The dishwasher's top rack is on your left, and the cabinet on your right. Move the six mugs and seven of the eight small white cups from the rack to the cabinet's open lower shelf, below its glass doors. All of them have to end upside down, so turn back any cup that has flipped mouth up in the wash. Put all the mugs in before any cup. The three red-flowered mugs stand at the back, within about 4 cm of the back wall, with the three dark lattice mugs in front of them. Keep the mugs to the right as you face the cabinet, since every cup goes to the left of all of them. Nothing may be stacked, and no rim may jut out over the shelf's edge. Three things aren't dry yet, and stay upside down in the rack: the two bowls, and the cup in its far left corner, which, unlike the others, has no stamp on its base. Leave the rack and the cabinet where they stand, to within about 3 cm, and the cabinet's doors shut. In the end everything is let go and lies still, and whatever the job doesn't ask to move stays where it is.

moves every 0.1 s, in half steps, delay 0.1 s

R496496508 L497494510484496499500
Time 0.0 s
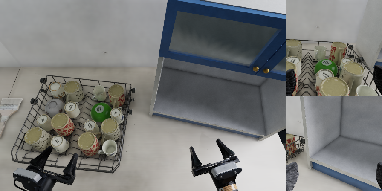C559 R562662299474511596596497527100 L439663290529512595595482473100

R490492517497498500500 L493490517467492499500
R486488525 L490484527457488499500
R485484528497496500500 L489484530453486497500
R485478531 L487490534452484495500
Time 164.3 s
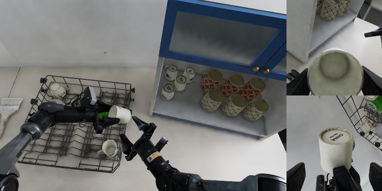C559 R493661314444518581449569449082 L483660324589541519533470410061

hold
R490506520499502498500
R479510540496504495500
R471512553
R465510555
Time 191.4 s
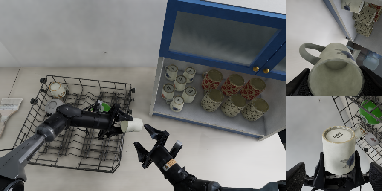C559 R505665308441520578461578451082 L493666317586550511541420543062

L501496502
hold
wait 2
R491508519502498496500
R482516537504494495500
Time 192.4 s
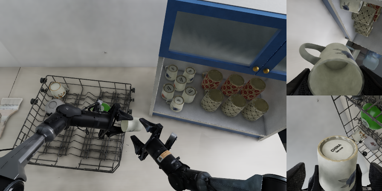C559 R500668317440521577465580451082 L494666318586550511541419543062

R475506528
R484504519
R491500509
R496500505
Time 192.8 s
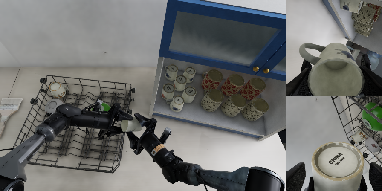C559 R496670321439521577465580451082 L494666318586550511541419543062

hold
hold
hold
hold
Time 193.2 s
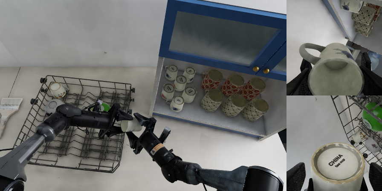C559 R496670321439521577465580451082 L494666318586550511541419543062

R500498500501500502460
R500500500501500502460
R500498500501500502474
R500498500501500502486
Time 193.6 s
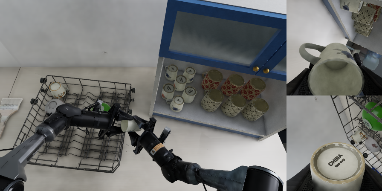C559 R496670321439521577465580451056 L493666318586550511541419543062

R500498500501500502486 L500498500500498500522
R500500500500500500486 L497498500500498500522
R520494500505500504490 L487494499500498500516
R539486499511502505490 L476492498
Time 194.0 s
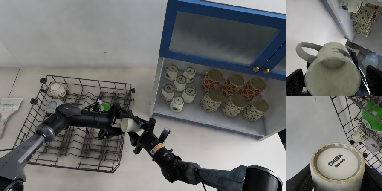C559 R497671321439521577465580451056 L493664318586549512540419542082

R560492508517502493490 L455496488507500513500
R571494516524504482490 L439502480512502523500
R571498523529504469490 L428516475518504536500
R568500525532502462490 L426528472522504541500
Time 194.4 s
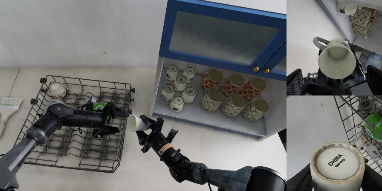C559 R506672323442519579471586458056 L486661317582554516547419535082

R563498526532502459490 L424534476524502544500
R560498526533502457490 L421534483527500545500
R558500522532502455490 L420532491530498545500
R558500522532502455490 L418528495532498544500
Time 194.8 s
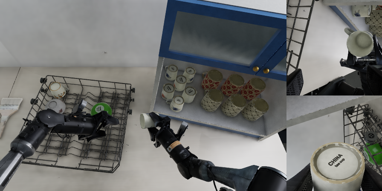C559 R517673328448520583492596472056 L475663312570568523564426521082

R558500520529502455490 L417522498533498545500
R559502517529500455490 L417518501534498544500
R559504514528500453490 L415512502534498544500
R558504512527500451490 L416510504534498544500
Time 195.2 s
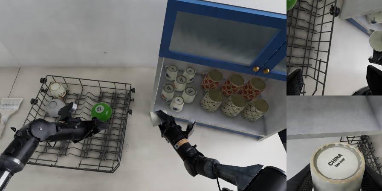C559 R526675332453521586516598485056 L464664311555576536579439508082

R556506509524500451490 L415504505534498544500
R557506508524500451490 L416500506536498543500
R558508505523498449490 L416494506536498543500
R558508502523498449490 L419490507536498543500
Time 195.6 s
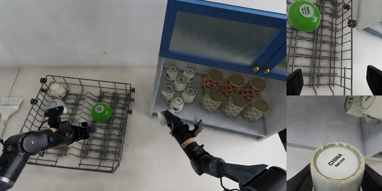C559 R536678334459524588542591495056 L452663310538577550590457497082

R556508499521498450490 L420484506536498543500
R554508500520498449490 L422480504536498543500
R554506500520498449490 L425478505536500543500
R554504503520498449490 L429474504536500543500
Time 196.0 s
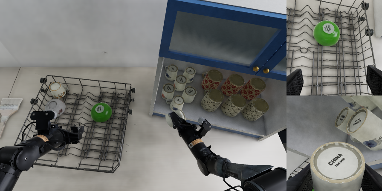C559 R545680334465526590565576503056 L441659310522573565597478491082

R555500505520498449490 L439474504531500537500
R553498506520498449490 L448476503528498532500
R555500507519498447490 L465488506518498522500
R552500507517496448490 L479496505509498513500
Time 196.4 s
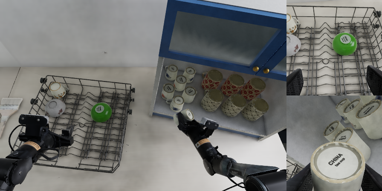C559 R554681336471526592583555510056 L434654309511566574599496488082

R552504507516496447490 L487502507505498506500
R552504507514496448490 L492502506
R553504509513498446490 L492502506
R553504511513498446490 L494502505
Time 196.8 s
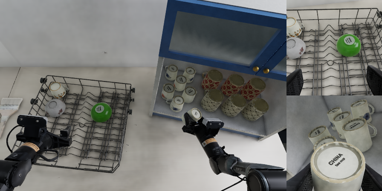C559 R563682337477527593594529515056 L433654310510565575599498488082

R552504521513498449490 L495502506
R552502534513496449490 L498502504
R531500557511498465490 L500500503
R511500571509498479490
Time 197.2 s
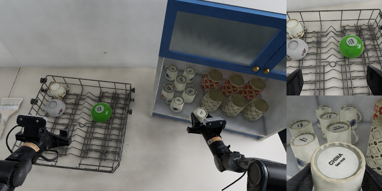C559 R571685341482529594598503518056 L432655310509564576599499489082

R503498555507500490490
R497498551506500495490
R495502548
R493502549
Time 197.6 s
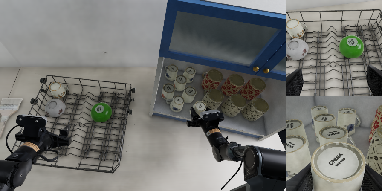C559 R571686350482528594598500519056 L432655310509564576599499489082

R495500538
R498506521502502499490
R500510510
R501512504500502497490
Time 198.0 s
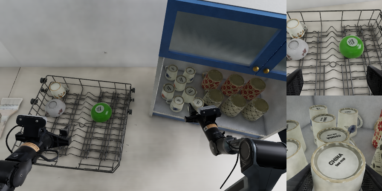C559 R570689354482529594598500519056 L432655310509564576599499489082

R501508504500502497490
R500506503
R501508502500502497490
R501508502
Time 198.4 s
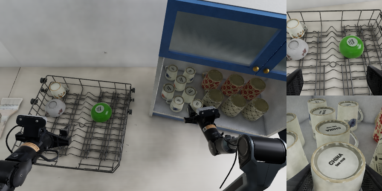C559 R570692354483531593598500518056 L432655310509564576599499489082

R501504502
hold
hold
hold
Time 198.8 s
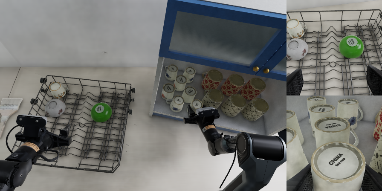C559 R570693354483531594598500518056 L432655310509564576599499489082

hold
R500498500500500500518
R500498500500500500518
R500500500500500500513
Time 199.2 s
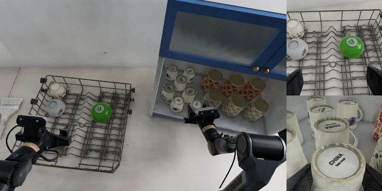C559 R570693354484531594598499518072 L432655310509564576599499489082

R497500500
R499500498
hold
hold
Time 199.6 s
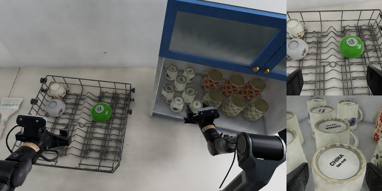C559 R570693354483530594598499518073 L432655310509564576599499489082

R500500500
R500498500
R503492480
R506486464
R511480443
R513476432
R520464436499504496500
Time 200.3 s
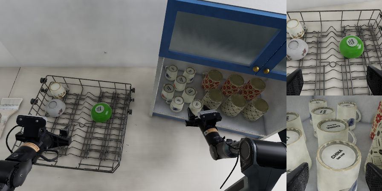C559 R571689347484530594598498517073 L432655310509564576599499489082

R527456446500510493500
R536452457500518490500
R539452462499522491500
R542454462498524494500
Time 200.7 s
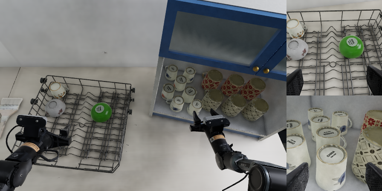C559 R576679340492527596599493510073 L432655310509564576599499489082

R538454460499524496500
R531460453499522498500
R527464451500520503500
R517482466498514504500
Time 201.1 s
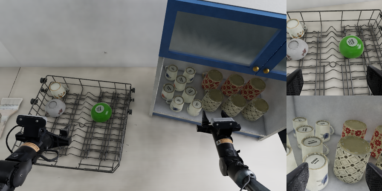C559 R582669333505524597600491497073 L432655310509564576599499489082

R511488467496510505500
R507490468496508505500
R507490465497508507500
R504496475496506505500
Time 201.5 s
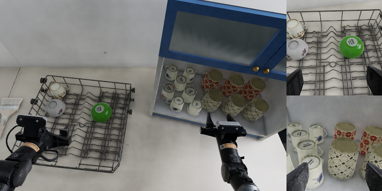C559 R584665328510523597599494491073 L432655310509564576599499489082

R502500479496504505500
R500502480496502505500
R499502478497502507500
R498502480497502507500
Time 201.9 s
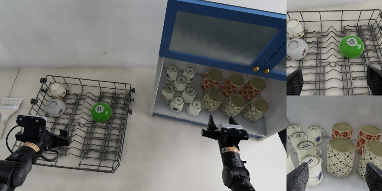C559 R584664325511523597599496490073 L432655310509564576599499489082

R499502481497502507500
R499500481497504507500
R499504486496502505500
R500506490
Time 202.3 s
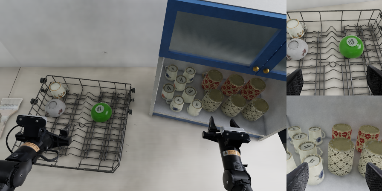C559 R584663323512523597599499488073 L432655310509564576599499489082

R498508494
R499508496
R500508497
R499508498
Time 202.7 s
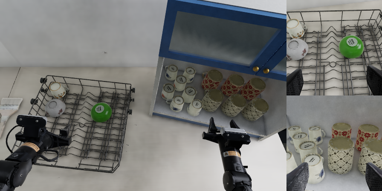C559 R583663322511523597599499489073 L432655310509564576599499489082

R500506497
R502504499
hold
hold
